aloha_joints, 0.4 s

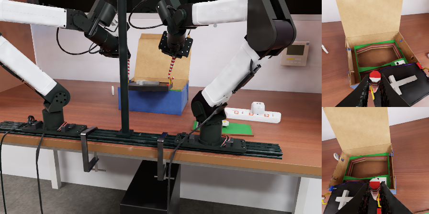R joints 51 50 45 -32 34 40, 244 -102 241, 85 15 -50, 2 -97 -25, 11. L joints -46 49 41 -25 -19 -17, 246 81 230, 79 -33 -51, -34 -94 8, 12. Camera -749 -257 367, 93 19 -31, 20 -98 1
[-0.799, 0.850, 0.722, -0.443, -0.331, -0.304, 0.13, 0.882, 0.872, 0.783, -0.564, 0.592, 0.696, 0.13]

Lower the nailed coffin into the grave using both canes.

[-0.649, 0.970, 0.767, -0.338, -0.194, -0.220, 0.00, 0.723, 0.970, 0.809, -0.436, 0.464, 0.590, 0.00]
